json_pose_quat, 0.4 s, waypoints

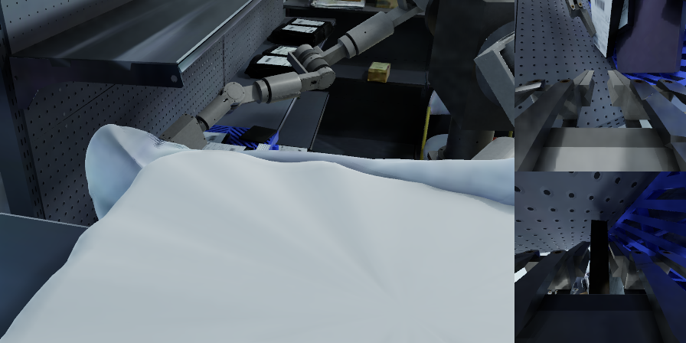R 829 127 83, 59 70 -40, -26 -30 -92, 26. L 818 310 141, 55 -73 -41, -24 33 -91, 20. Base. Camera 488 1217 712, 5 -88 -47, -100 -6 0
{"right": {"position": [0.829, 0.127, 0.083], "rotation": [0.516, -0.784, 0.291, -0.185], "gripper": 0.026}, "left": {"position": [0.818, 0.310, 0.141], "rotation": [0.178, -0.263, 0.797, -0.514], "gripper": 0.020}, "base": [0.000, 0.000, 0.000]}

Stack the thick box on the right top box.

{"right": {"position": [0.828, 0.125, 0.100], "rotation": [0.534, -0.775, 0.274, -0.197], "gripper": 0.000}}
